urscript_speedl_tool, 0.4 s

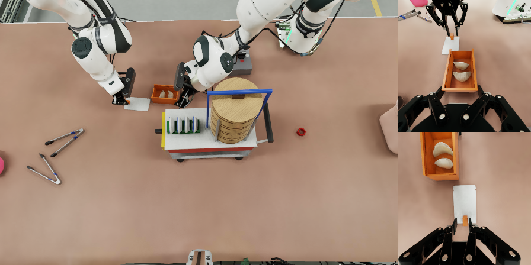R -363 904 508, 7 100 1, -10 2 -99, 36. L -126 919 529, -61 79 7, 11 0 99, 89. Camera 933, -2 94 35, 100 2 0

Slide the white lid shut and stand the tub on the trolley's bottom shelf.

speedl(in_tool([0.001, 0.001, -0.001, 0.00, 0.00, 0.00]), a=5) # right
rq_move(152) # right
speedl(in_tool([0.000, 0.000, -0.001, 0.00, 0.00, 0.00]), a=5) # left
rq_move(0) # left
